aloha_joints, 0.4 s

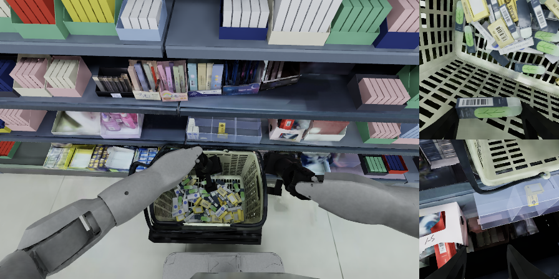R joints -39 -59 84 118 85 -8 51, 477 -159 587, 69 13 -71, 7 97 24, 39. L joints 27 31 -64 -79 -62 -31 45, 491 41 400, 6 -35 -93, -20 91 -36, 60. Torso joints -520. Base. Camera 160 61 1260, 50 0 -87, 0 -100 0
[0.475, 0.545, -1.119, -1.382, -1.080, -0.536, 0.782, 0.67, -0.674, -1.028, 1.465, 2.052, 1.479, -0.137, 0.889, 0.44, -0.520, 0.000, 0.000, 0.000]

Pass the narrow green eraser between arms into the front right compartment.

[0.462, 0.559, -1.035, -1.398, -0.862, -0.611, 0.773, 0.55, -0.674, -1.028, 1.465, 2.052, 1.479, -0.137, 0.889, 0.45, -0.520, 0.000, 0.000, 0.000]
